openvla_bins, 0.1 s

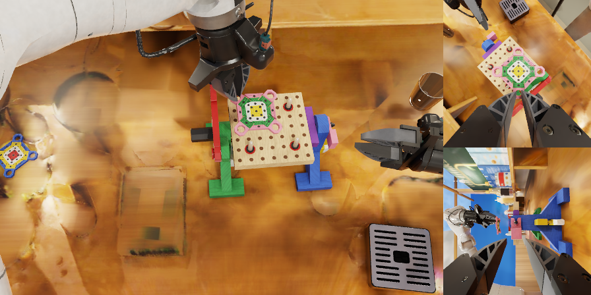R 262 -3 724, -98 -18 8, 0 42 91, 35. L 21 -89 651, 18 53 83, -62 72 -33, 19. Camera 784, 0 -42 -91

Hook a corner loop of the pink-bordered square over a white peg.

128 128 128 128 128 128 102 130 127 132 128 129 130 0
